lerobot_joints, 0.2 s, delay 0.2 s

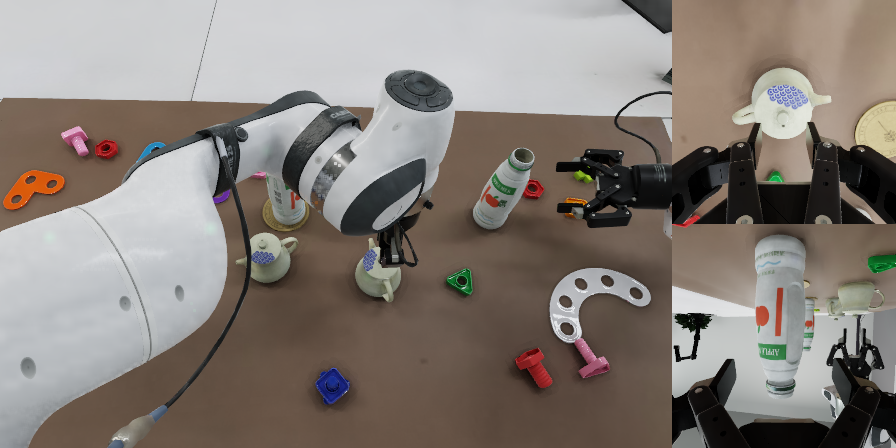R joints -21 27 0 -107 71 96 47, 624 -374 141, 19 93 -31, -98 20 0, 88. L joints -47 28 -1 -87 1 115 -138, 500 -71 122, 0 0 -100, 100 6 0, 41. Camera 167 0 762, 51 2 -86, 4 -100 0
{"right_j1.pos": -20.9, "right_j2.pos": 26.5, "right_j3.pos": -0.3, "right_j4.pos": -107.3, "right_j5.pos": 70.8, "right_j6.pos": 96.1, "right_j7.pos": 46.6, "right_grip.pos": 100, "left_j1.pos": -46.9, "left_j2.pos": 27.7, "left_j3.pos": -1.3, "left_j4.pos": -87.2, "left_j5.pos": 0.7, "left_j6.pos": 115.0, "left_j7.pos": -138.4, "left_grip.pos": 47}

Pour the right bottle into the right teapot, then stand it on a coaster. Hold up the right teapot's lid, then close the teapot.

{"right_j1.pos": -18.3, "right_j2.pos": 27.4, "right_j3.pos": 1.2, "right_j4.pos": -107.9, "right_j5.pos": 73.1, "right_j6.pos": 99.7, "right_j7.pos": 46.0, "right_grip.pos": 100, "left_j1.pos": -46.8, "left_j2.pos": 28.2, "left_j3.pos": -1.4, "left_j4.pos": -89.3, "left_j5.pos": 0.4, "left_j6.pos": 117.2, "left_j7.pos": -138.4, "left_grip.pos": 48}
